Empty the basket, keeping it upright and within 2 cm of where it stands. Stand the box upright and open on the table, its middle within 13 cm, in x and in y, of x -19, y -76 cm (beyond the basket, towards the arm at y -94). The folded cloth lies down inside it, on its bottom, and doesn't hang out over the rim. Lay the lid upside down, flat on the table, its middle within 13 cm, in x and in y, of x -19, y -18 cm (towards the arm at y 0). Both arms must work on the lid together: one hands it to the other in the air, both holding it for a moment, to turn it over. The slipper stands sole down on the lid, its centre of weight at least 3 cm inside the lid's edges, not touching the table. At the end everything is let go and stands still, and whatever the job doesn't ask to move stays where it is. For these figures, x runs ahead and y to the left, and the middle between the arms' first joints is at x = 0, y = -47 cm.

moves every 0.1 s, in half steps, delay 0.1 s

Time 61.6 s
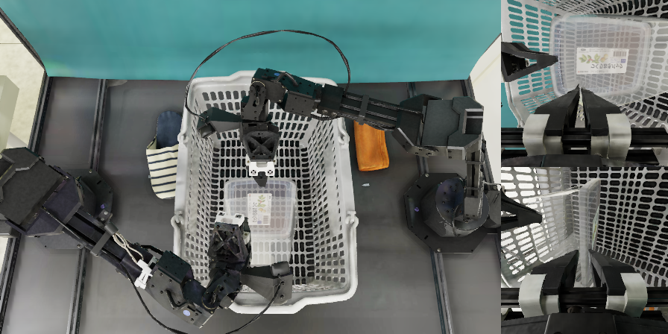C569 R506689313502583444501556583009 L497687292528561574502577436000

L492532492498500507500
L493514489498500507500
L493498487498500507500
L493480487497500505500
L494462485
L496446483494500493532
L497438480490500486532
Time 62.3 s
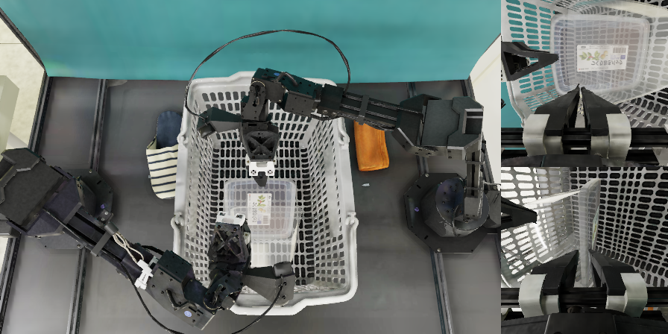C569 R506689313502583444501556583009 L497685291525563574500576435005

R501486512 L496428476482498478522
R501472520 L495420472476498469500
R501454531 L493418473473496463500
R502444534 L495418479472494460500
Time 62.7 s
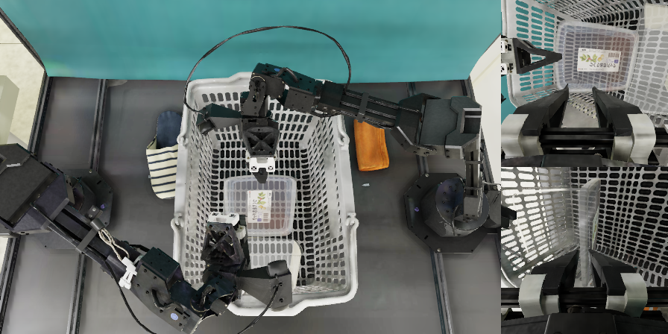C569 R506686315502583444500556583009 L496676287532566568510569428031

R505432528 L499426486473494463500
R507424519500504500491 L500436490475494467500
R507428513 L501446496479496472500
R512428507498516500491 L506448501478496470500
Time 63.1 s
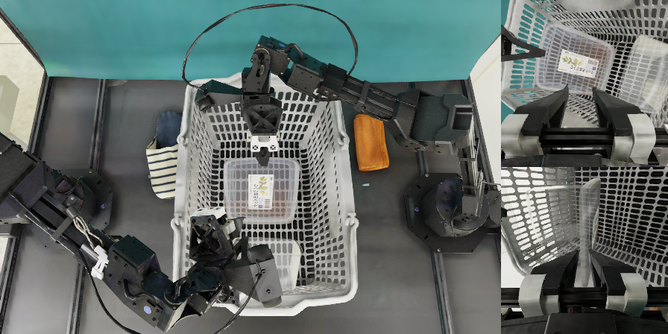C569 R507673319501583444501556583009 L497666284542569559525554420031

R516424506496528501491 L509446504475496465500
R514444505497522503491 L508458506484496475500
R519442503498526507491 L509462512482496476500
R520446497498534507491 L513464518479494472500
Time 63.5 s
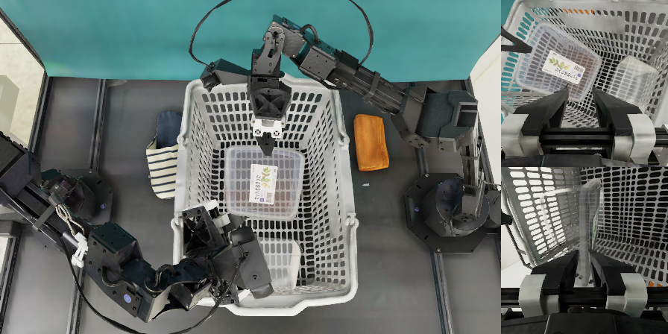C569 R508664321495582443512557581009 L498660283553568551533539414031

R524446496495542505491 L515456521475492465500
R526446498495544505491 L516456523475492465500
R524450498493544506491 L516460523475492467500
R524452498493544506491 L513460521478494468500
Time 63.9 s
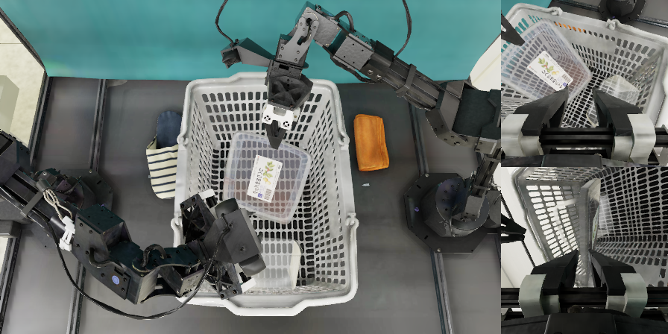C569 R512655320478580444529560575009 L502653284564564543542517411031

R524452498493544504491 L511468520483494473500
R522454499493542504491 L509476518487496481500
R522456499493542504491 L504486516493498489500
R522458499495544503491 L499492515499498494500
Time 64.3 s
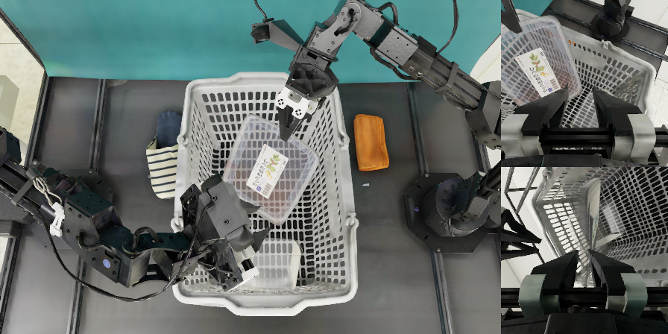C569 R515647320462577449545564563009 L504648285572559537546500411031

R521460501495542503491 L497498513
R519466502495538503491 L497498511
R513476503496530501491 L497498513
R511484503496524501491 L497496511
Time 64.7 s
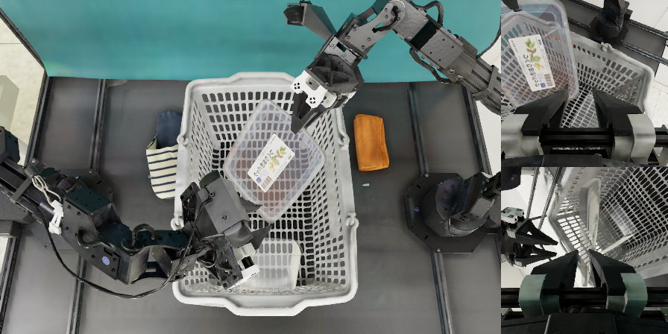C569 R519639320449574457556567548009 L504648285572558537546499411031

R507488504498520500491 L497496511
R507492504498518499491 L497496511
R505492503498518500491 L498498511
R502498501498514499491 L497496511
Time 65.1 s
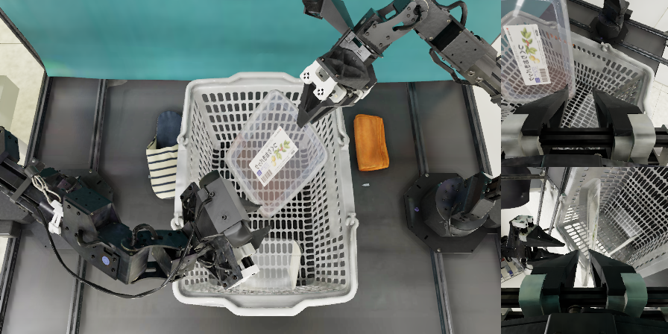C569 R521635320443573462561569540009 L504648285572558537546499411031

R502500500498512499491 L497496511
R504498499498514499491 L497496511
R502498500498512499491 L497496511
R500502498500508498491 L498498511
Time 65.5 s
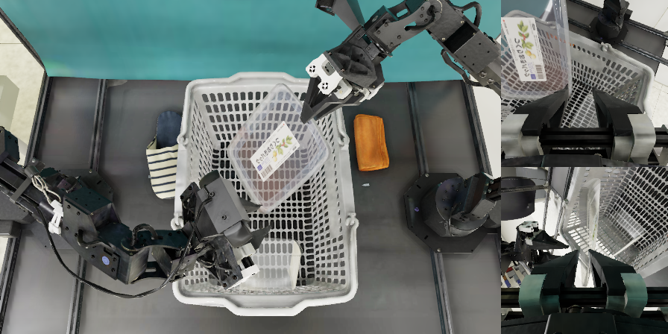C569 R522633321439572466563569534009 L504648285572558537546499411031

R497508497 L498496509
R497508495 L498498509
R495510495 L500498508
R495510495 L498498509
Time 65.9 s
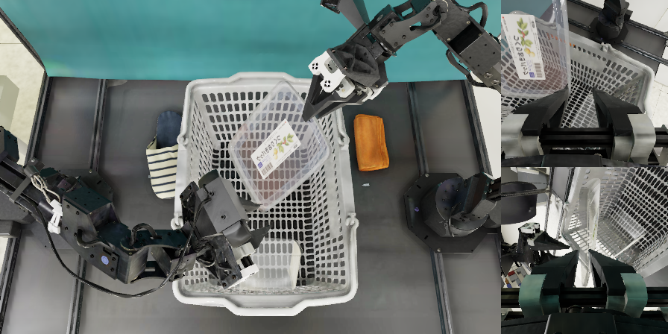C569 R523632321439572467564569533009 L504648285573558537546499411031

R495510497 L498498509
R495510497 L498498509
R495510497 L498498509
R495510497 L498498509
R497510495 L500500508
R495510497 L501502506
R497506497 L501500504
R498506500
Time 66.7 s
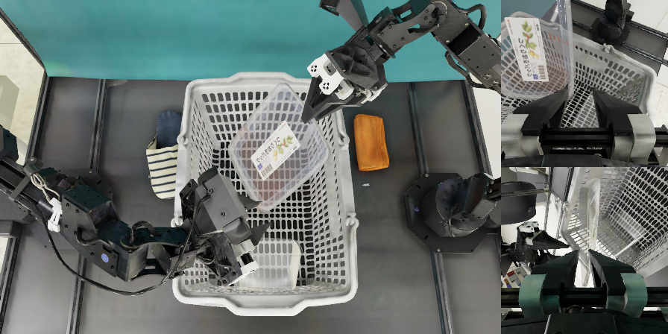C569 R522633321439572467564569533009 L504648286572558538547499412031

R498506499
R498504499
R498504499
R498504499
R498504499
R498504499
R498504499
R498504499
R498504500
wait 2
L514502513
L527506524502502500500
L543510539504504499500
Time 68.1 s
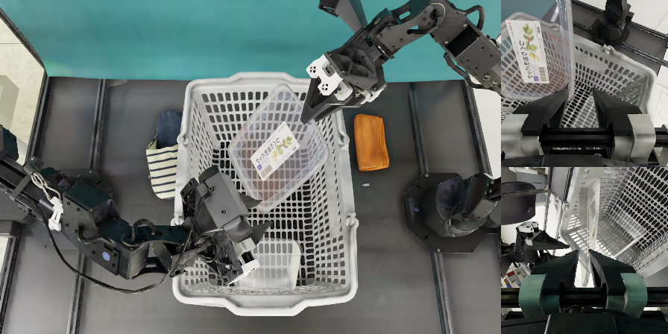C569 R522633320439572467564569533009 L505648288573557537547499411031

L550516543504506501500
L538518530
L534518522
L535516516502504500500
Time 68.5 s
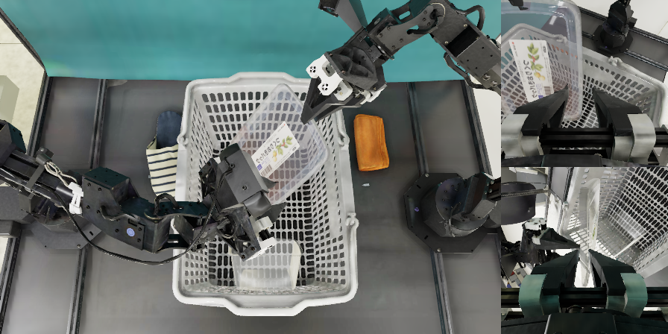C569 R522633320439572468564569533009 L511649295574556537545500411031

L531516511
L527514510
L524514506
L524514504
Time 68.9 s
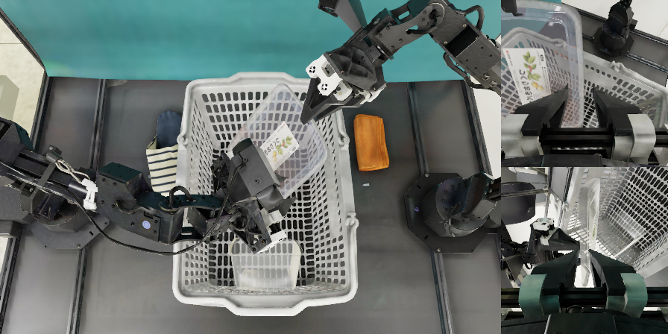C569 R522633321439572468565569533009 L515651298575555537544500410031

L519510503
L516508500
L517506502
L519508502
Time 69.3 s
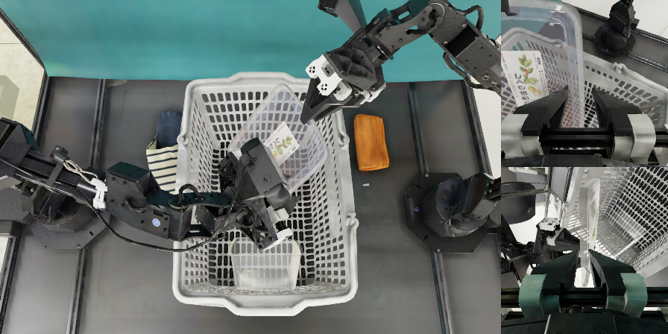C569 R522633321439572468565569533009 L517653299574556537544501410031

L521508503
L519506502
L515504501500500500469
R498496499 L511504503500500502469
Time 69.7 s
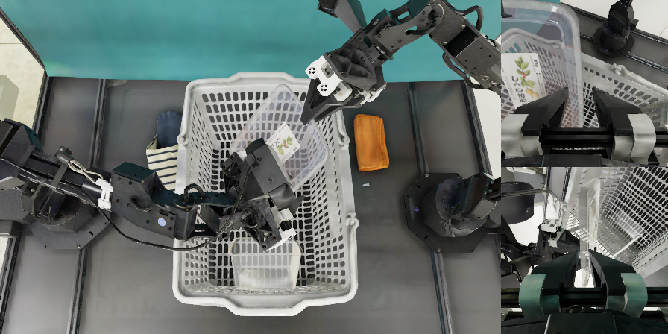C569 R522634321440573468565568533009 L519654299575556537544500410024

R498496499 L511502502500500500483
R499496496 L509504504
R499496496 L509504502
R499496496 L509502504
R499498496 L509504504
R499496496 L509504504
R499496496 L509504504
R499496496 L509502502
R499496496 L509504504
R499496496 L509504504
R499496496 L509504504
R500498498 L509504502
R499498496 L509504504
R499496496 L509504504
R499496496 L507502504
R500498498 L509502502
R500498498500498502540 L509502502
R500498498499498502540 L509502502
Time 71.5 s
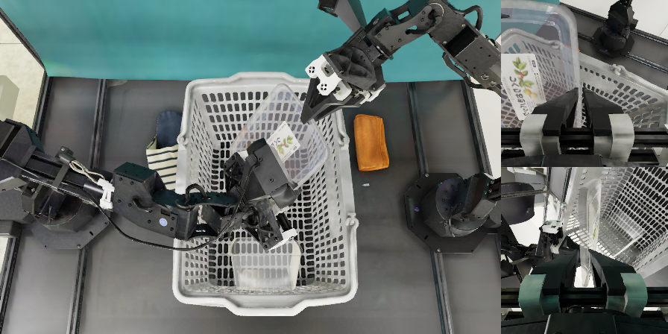C569 R522634321439572467565569533018 L519654299575556537544500410004

R501500498500498500531 L505500503
R502502501501500498511 L504496499
R503504503 L503496495
R503504503 L503496495
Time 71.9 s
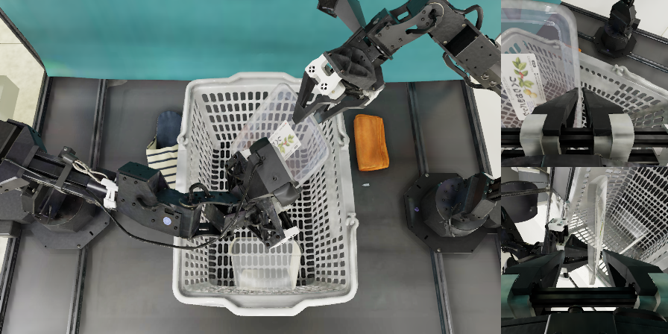C569 R522633320439571466564570532048 L520655300574556537544501410004

R502504501 L503494495
R502504501 L503496495
R512494507 L503496497
R521484511 L503496495
R531468519 L501496498
R540458527 L501496496
R538458530 L490494492498506507497
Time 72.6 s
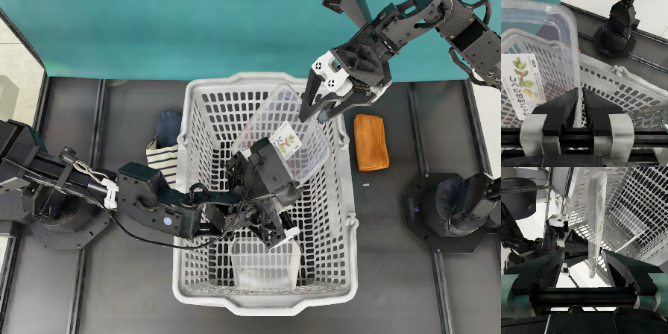C569 R525630320440572465564569533048 L520655300574556537544500410004

R535464526 L480490486497510511497
R523480517 L460478481492516518497
R512494514 L447466476489518521497
R504500509 L434454473485522524497
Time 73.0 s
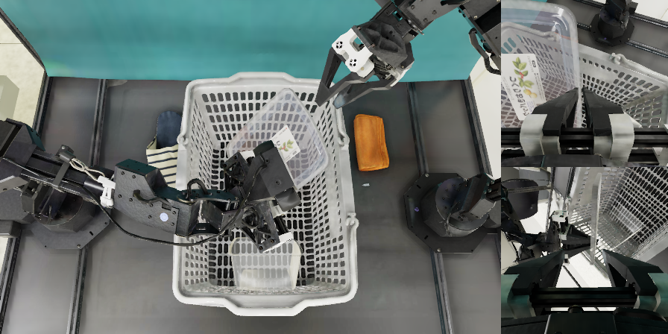C569 R529624323439572466564570533048 L516655297570564531537504407004

R504500509 L428454468484524529497
R504502509 L424456467485526530497
R502502510 L424460467485526530497
R502502510 L420468466488530528497
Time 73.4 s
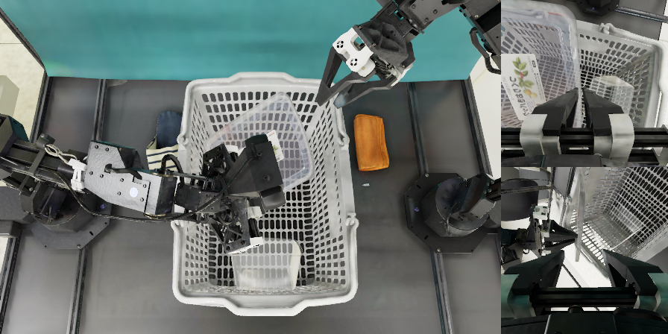C569 R529624323439572466564570533048 L505650292560578516522503403004

R504502509 L416474467492532525497
R504502509 L440480475496522516497
R504502509 L440490475500526510497
R504502509 L431498470503534512497
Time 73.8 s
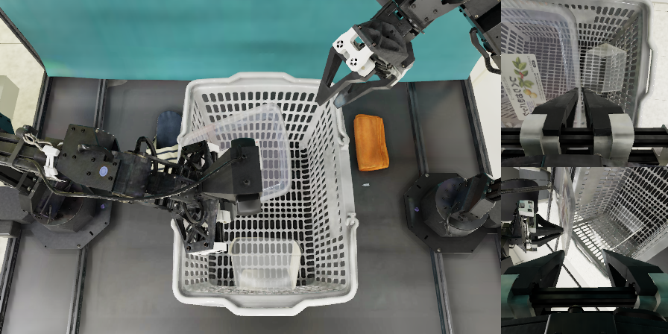C569 R529624323439572466564570533048 L493647289550586506506503400004

R502502510 L440500474502528510497
R502502510 L437510470503528512497
R502502510 L426516469505534513497
R502502508 L439514472505528511497
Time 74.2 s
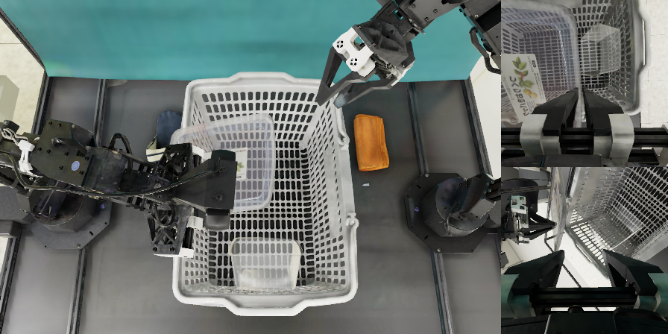C569 R529624323439572466564570533048 L484647286546589501490506401003

R502502508 L437514470505530511497
R502502508 L426518469506534515497
R502502508 L440514474505528511497
R498508500500494500500 L437516470505530513497
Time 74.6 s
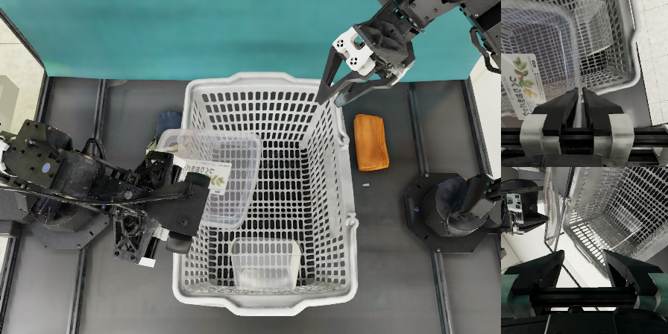C569 R530624324439572466564569533048 L472648283540591496470509405003

R495516495500488500500 L429520470506536515497
R495516497500490500500 L440518474505528513497
R490526492498484500500 L438518472505530513497
R486536483496474501500 L427522471508534517497
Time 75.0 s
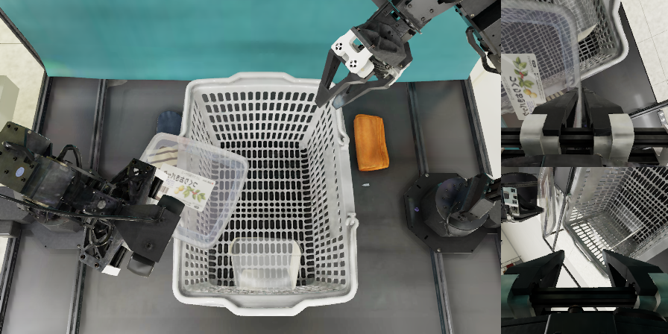C569 R529625323440571463561570536048 L464649280535594494456511411003

R486532487496478499500 L440518474505528513497
R486536483496474499500 L438518472505530513497
R484544475494466499500 L427522473508536517497
R488536478496474499500 L441520477506528515497
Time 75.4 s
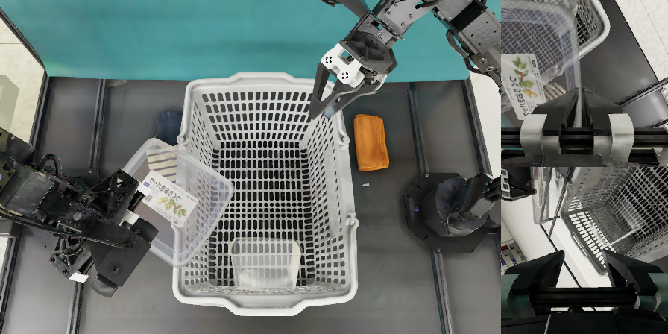C569 R526630320445569453554572543048 L454651277528596493441511420003

R488538474494472499500 L436520473506530515497
R486540466494464501500 L427522473508534517497
R489534472496470499500 L440518475507530513497
R487534472494470499500 L436520474506532515497
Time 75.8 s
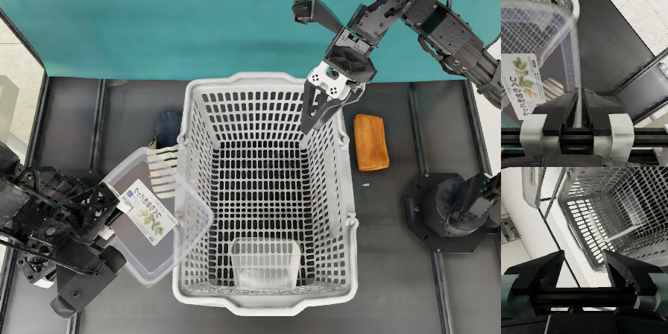C569 R523637317455567441545574550048 L442652273520598492426510434003

R486538466494464501500 L428524474508534517497
R489532472496472501500 L441520477508528515497
R490530469497470503500 L436520474508532515497
R488534468495464503500 L428522476510534516497
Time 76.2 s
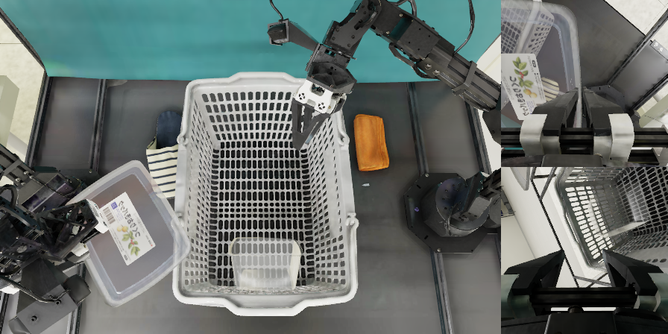C569 R520642314463565434536576555048 L434654271514599493417508445003

R491528473494472501500 L439520480508528515497
R490526469495470503500 L437528478508532515497
R488528466495464505500 L433538479510536516497
R491520471497470505500 L444532481510530514497
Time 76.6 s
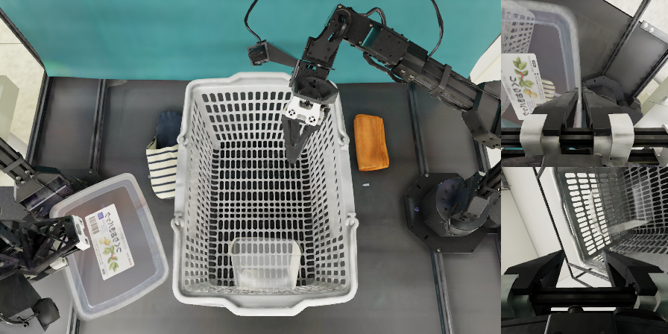C569 R517649310477562425524578558048 L423657268507600496407505463003

R493518471497472505500 L455550484507526511497
R493518473495470505500 L464570488507524511497
R491524471495468505500 L464580486506528509497
R489534464495470505500 L468586487504526509497
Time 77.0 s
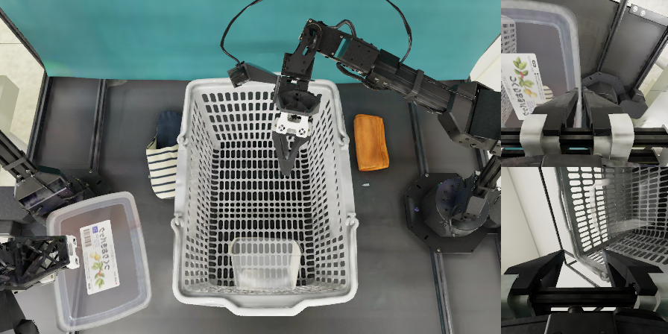C569 R515653307487560421516580559048 L418664266503600498403502475003

R487542456493474506500 L477590491503522505497
R488546451493474504500 L484594494503518505497
R495532462494482501500 L487570497503514505497
R497540462494488501500 L487568497503514505497
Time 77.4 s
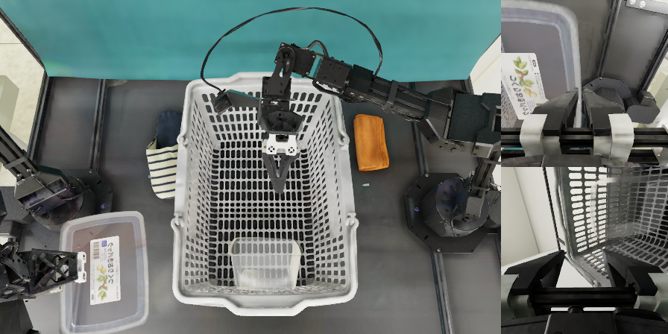C569 R512662300498557418505582557048 L415679264502600499401502487003

R494548458494492501500 L487578497503516505497
R492560450492492502500 L484592496501518506497
R498544459494492499500 L485570498503512505497
R498540459494494499500 L487570497503510505497
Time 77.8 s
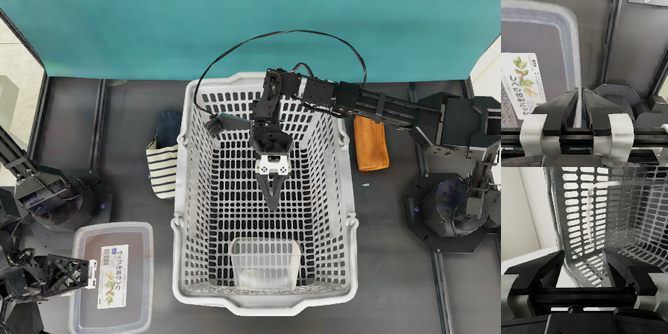C569 R510670296499555417503583555048 L415689264502600498400502493003

R498544459494496501500 L485582498503512505497
R497552455492496502500 L485590498503512505497
R498544457494496501500 L485592499503508505497
R499534463494496499500 L486594501503506505497
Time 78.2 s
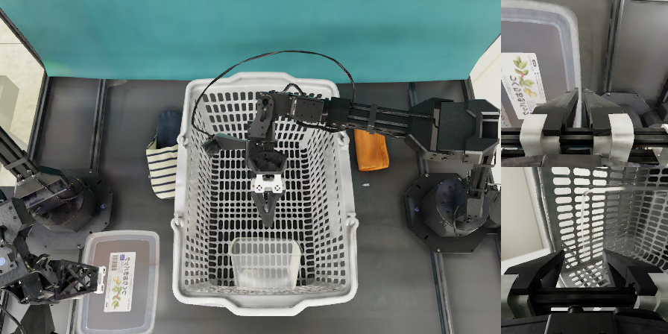C569 R507680289500552415502585552048 L415703263502600497400502498003

R503524470494496501500 L486584503503504505497
R505512480 L486586503505504505497
R507500488 L486590503505502505497
R508496490 L486582503503502505497
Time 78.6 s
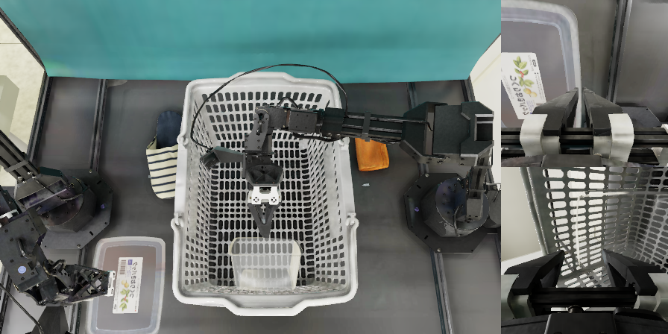C569 R507684287500551414502586551048 L415717263502600498400502500003

R508494490 L485578506503502505497
R508494490 L485570506503502505497
R510494489 L485564508505502505497
R508494490 L484556510505500505497
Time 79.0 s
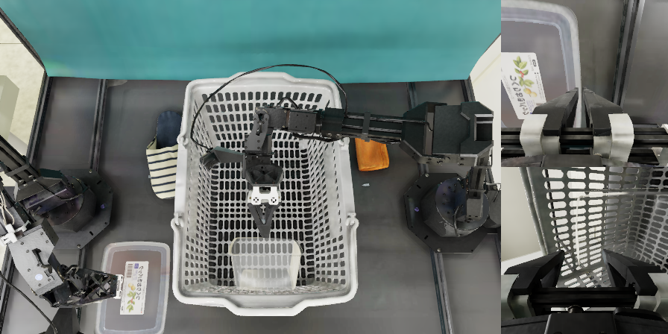C569 R507684287500551414503586551048 L415726262502600497400502500003

R510494489 L486544510503500505497
R510494489 L484538510505500505497
R508494492 L484534510505500505497
R508492490 L484530510505500505497
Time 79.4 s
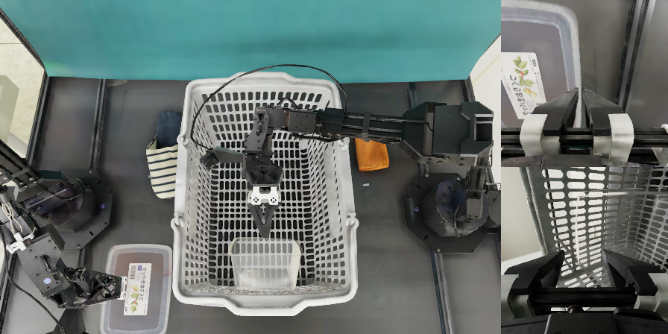C569 R507684287500551414503586551048 L416732262502600498400502500003

R510494489 L484528510503500505497
R510494489 L484528512503500505497
R508492492 L484528512505500505497
R508492490 L482526513505502505497
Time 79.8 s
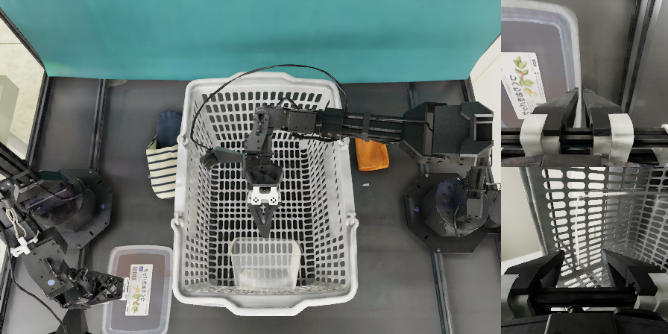C569 R507684287500551414503586551048 L416735262502600497400502500003

R508492490 L482520513505502505497
R508492492 L482514513505500505497
R508492490 L484512512505500505497
R508492490 L484512512505500505497
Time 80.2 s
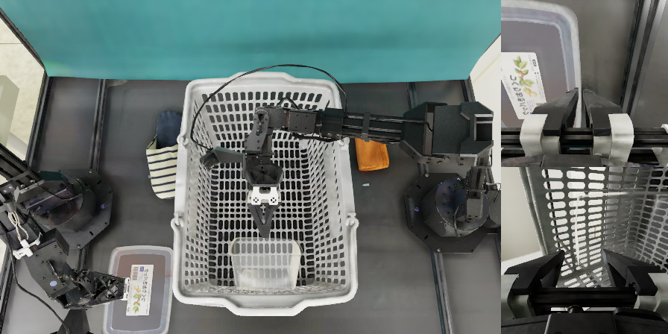C569 R507684287500551414503586551048 L415736262502600498400502500003

R508492492 L484512512505500505497
R508492492 L484510512505500505497
R508492490 L484510512
R508492490 L484510510
R508492490 L484510510
R508492490 L484510512
R508492492 L484510510
R508494492 L484510510
R507494494 L484510510
R505494495 L484510512
R507492494 L484510510
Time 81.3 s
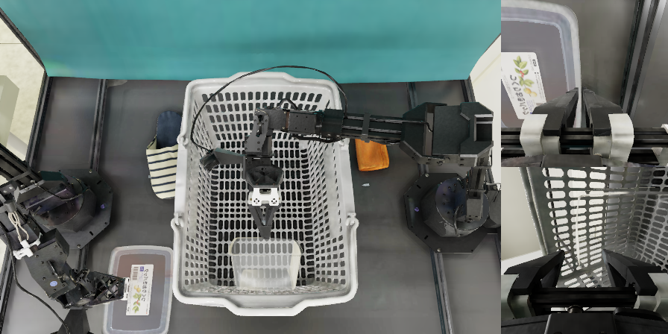C569 R507684286500550414502586550048 L415736262502600498400502500003

R507492494 L484510510
R505494497 L484510512
R505494497 L484510510
R505492497 L484510510
R505492497 L484510510
R505492497 L484510510
R505492497 L484510512
R505492497 L486508512
R505494497 L491506506
R505494497 L493506506
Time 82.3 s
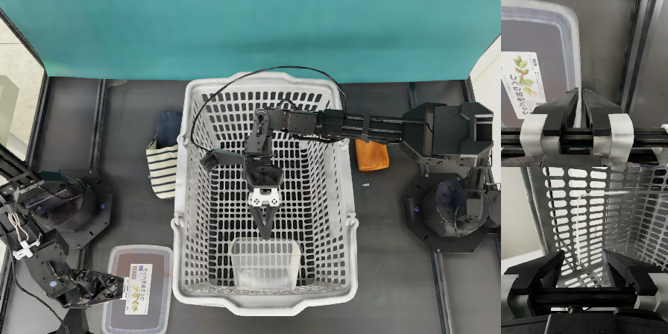C569 R507684286501550414502586550048 L415737263501600499400501501003

R502494500 L493506506
R502492500 L493504506
R502492500 L493504506
R502500481 L493504506500500502517
R502508465 L493504506500500502517
R502516448 L495504505500500502513
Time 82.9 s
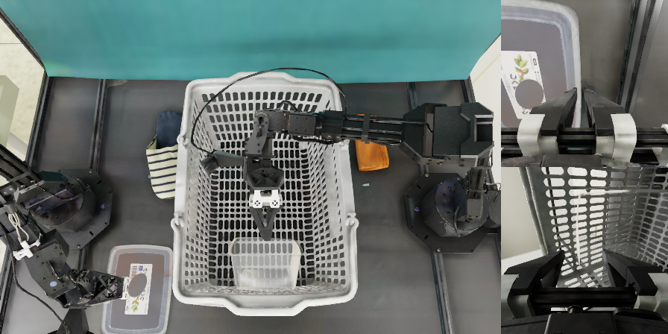C569 R507685284501550413502587550048 L414737263501600499400501501018

R502520440 L495504503
R503518444 L497486503
R501518452 L495470505
R501516461 L499456504
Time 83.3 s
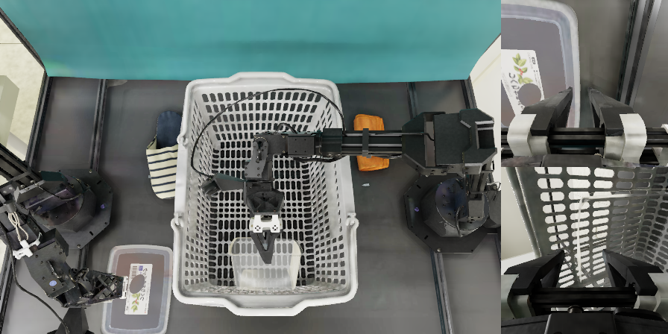C569 R508689275502550413502587550048 L414736264500600500400500500019

R499516463 L504448499
R500510475 L514438505
R499504488 L522430513
R500500500502502500460 L533428527
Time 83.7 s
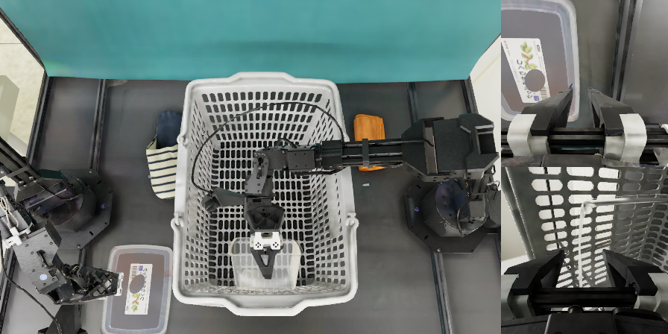C569 R508692269502550413501587550048 L415726266500600500400500502019

R499500502500502500460 L537430534
R500498502500500500464 L538436536
R499498502500500500484 L538446546498496500525
R499508506 L537456557498498500525
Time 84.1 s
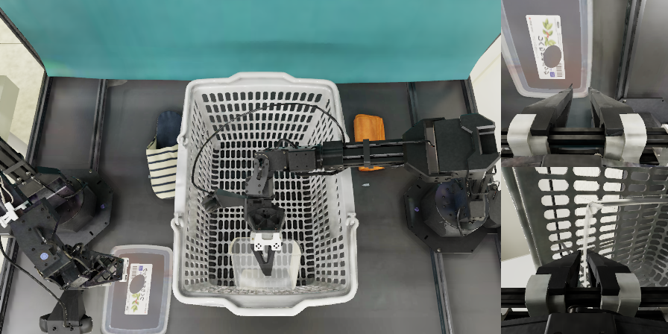C569 R508690268501549413501587549001 L420717272500600500400500502025

R498508509 L538462563498496500514
R498500515508502500500 L537470565
R497494519512502499499 L535476568
R497490523516502500499 L535478568
